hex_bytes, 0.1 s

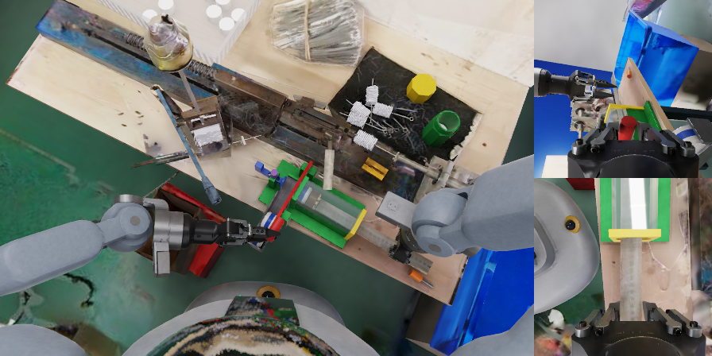R 274 969 115, 2 100 -1, 51 0 86, 30. L 13 935 133, 96 29 -1, -29 95 -13, 26. Camera 1044, 0 96 27, 100 0 0

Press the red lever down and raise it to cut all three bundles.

800800800800800800DBB7FE8208037FF80183CC24
